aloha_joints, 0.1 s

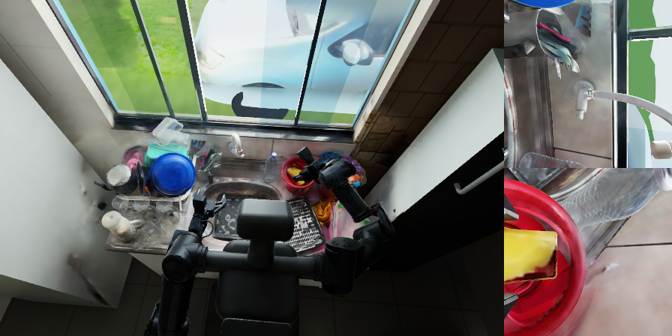R joints -38 -41 36 -106 -41 73 14, 524 -181 224, 44 37 -82, 68 -73 3, 72. L joints 43 9 5 -149 9 28 -5, 363 219 285, 96 -16 -24, -16 -99 1, 107. Camera -182 21 1385, 53 2 -85, 7 -100 1
[0.749, 0.152, 0.094, -2.594, 0.166, 0.497, -0.090, 1.00, -0.658, -0.717, 0.630, -1.853, -0.719, 1.282, 0.241, 0.67]

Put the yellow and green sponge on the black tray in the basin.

[0.749, 0.152, 0.094, -2.594, 0.166, 0.497, -0.090, 1.00, -0.671, -0.700, 0.647, -1.830, -0.707, 1.278, 0.241, 0.63]
